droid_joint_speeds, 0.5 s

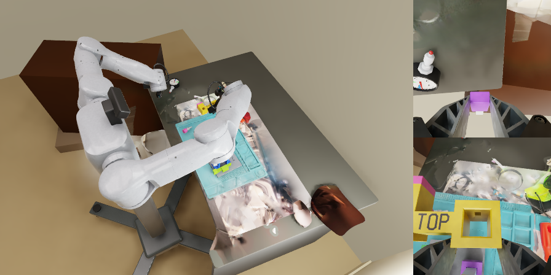R joints 11 -87 -31 -58 74 21 50, 475 141 180, -6 53 -85, 100 9 -1, 36. L joints 25 -3 7 -113 49 32 -80, 295 528 90, 12 66 -74, -98 19 1, 19. Camera 68 -577 1118, 26 51 -82, 89 -45 0

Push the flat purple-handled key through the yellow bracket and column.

[0.26, 0.40, -0.03, -0.51, 0.01, 0.14, -0.10, 0.76, -0.04, 0.16, -0.04, -0.36, 0.63, -0.25, -0.21, 0.95]
